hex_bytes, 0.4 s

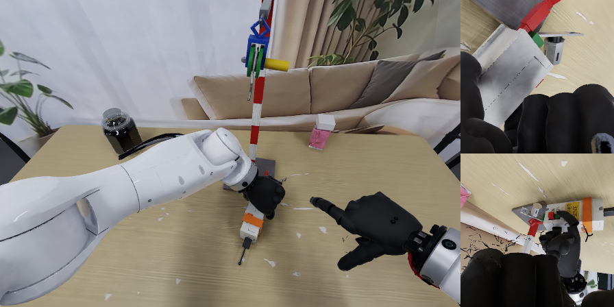R 225 426 182, -40 91 10, 24 21 -95, 91, tips -33 -80 211, -17 -210 208, -4 -128 129, 4 -129 100, 23 -132 101. L 85 546 321, -11 92 39, 91 25 -32, 49, tips -27 127 200, -14 187 194, -21 139 96, -6 135 87, 10 128 81. Camera 621, -1 74 68, 100 1 0

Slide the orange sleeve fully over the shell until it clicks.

80080080080080080009380080080080080080080080080080080080080080080073B6CA7AF74478E4DEFEF80F80C7FF800800800800800800800800800800800800
